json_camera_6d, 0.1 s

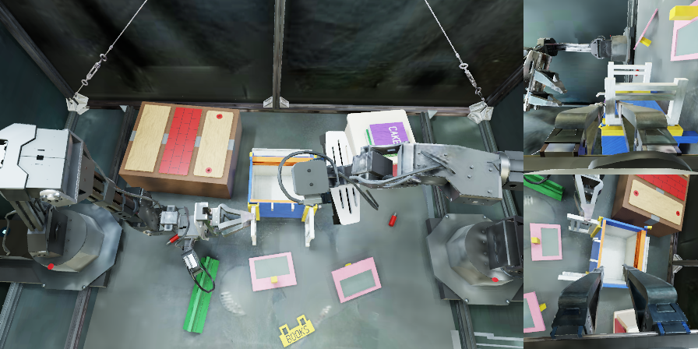R 81 20 608, -55 16 82, -13 -99 11, 22. L -26 98 700, 100 1 -2, 2 42 91, 13. Camera 792, -1 -42 -91
{"right": {"position": [0.081, 0.020, 0.608], "rotation": [-0.826, 0.049, -0.561, -0.132, -0.985, 0.108], "gripper": 0.022}, "left": {"position": [-0.026, 0.098, 0.700], "rotation": [-0.014, 0.906, -0.422, 0.016, 0.423, 0.906], "gripper": 0.013}}

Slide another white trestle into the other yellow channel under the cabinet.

{"right": {"position": [0.081, 0.020, 0.608], "rotation": [-0.826, 0.050, -0.562, -0.132, -0.985, 0.107], "gripper": 0.022}, "left": {"position": [-0.026, 0.099, 0.701], "rotation": [-0.022, 0.906, -0.422, 0.015, 0.423, 0.906], "gripper": 0.023}}
